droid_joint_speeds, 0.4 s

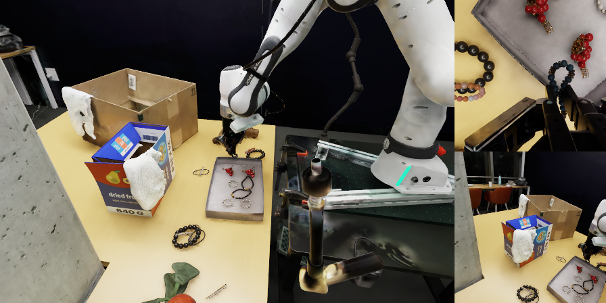R joints -8 40 -3 -116 6 155 24, 568 -110 76, -2 2 -100, 65 76 1, 16. Camera 404 752 683, 17 -80 -57, -98 -21 0

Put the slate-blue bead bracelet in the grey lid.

[0.10, -0.05, 0.08, -0.09, -0.14, 0.04, -0.17, 1.00]
